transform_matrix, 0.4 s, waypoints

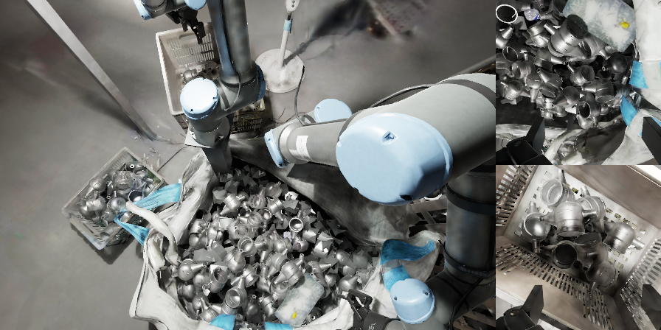R -411 -360 705, 7 -5 -100, -58 -82 0, 88. L 542 309 728, 1 -43 -90, 100 1 0, 88. Camera 368 6 1542, -28 -5 -96, -16 99 0
right matrix: 0.812 -0.578 0.073 -0.411 -0.576 -0.816 -0.048 -0.360 0.087 -0.003 -0.996 0.705; gripper: 0.088
left matrix: -0.008 1.000 0.008 0.542 0.901 0.011 -0.433 0.309 -0.434 0.004 -0.901 0.728; gripper: 0.088

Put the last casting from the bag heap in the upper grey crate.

done
